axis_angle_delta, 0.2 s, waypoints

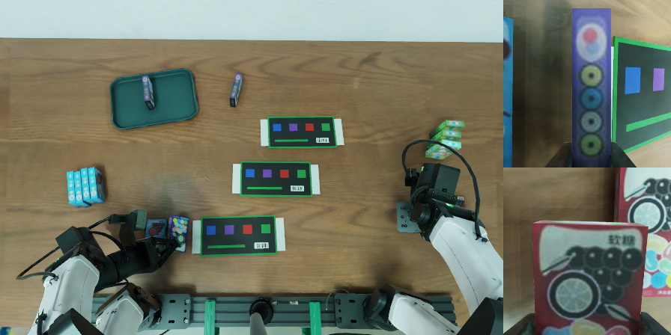R 202 -381 47, 14 -45 -88, -12 -89 44, 46. L 142 212 44, 40 -62 -67, 4 -72 69, 16. Camera 65 32 799, 33 -1 -94, 0 -100 1

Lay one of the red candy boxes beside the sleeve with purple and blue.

right position: 2.1 -0.2 2.3; rotation: -0.14 -0.99 0.03 5.2; gripper: 4.4
left position: -0.2 -0.6 -0.1; rotation: -0.99 0.14 -0.03 2.0; gripper: 1.4
